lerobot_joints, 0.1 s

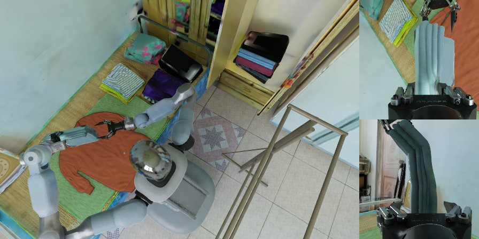R joints -4 30 -55 116 59 14 13, 521 -1 339, 67 74 0, 74 -67 7, 86. L joints -49 -39 50 -92 -11 3 76, 573 127 488, 43 -39 -81, -60 55 -58, 44. Camera -170 87 1613, 21 -32 -92, -84 -54 0
{"right_j1.pos": -3.5, "right_j2.pos": 29.7, "right_j3.pos": -54.5, "right_j4.pos": 116.2, "right_j5.pos": 58.9, "right_j6.pos": 14.2, "right_j7.pos": 12.6, "right_grip.pos": 83, "left_j1.pos": -48.6, "left_j2.pos": -39.5, "left_j3.pos": 49.9, "left_j4.pos": -92.5, "left_j5.pos": -11.3, "left_j6.pos": 3.1, "left_j7.pos": 76.5, "left_grip.pos": 42}

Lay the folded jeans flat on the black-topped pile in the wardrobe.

{"right_j1.pos": -3.0, "right_j2.pos": 32.1, "right_j3.pos": -54.4, "right_j4.pos": 114.6, "right_j5.pos": 59.1, "right_j6.pos": 13.2, "right_j7.pos": 13.3, "right_grip.pos": 83, "left_j1.pos": -48.6, "left_j2.pos": -39.5, "left_j3.pos": 49.9, "left_j4.pos": -92.5, "left_j5.pos": -11.3, "left_j6.pos": 3.1, "left_j7.pos": 76.5, "left_grip.pos": 3}
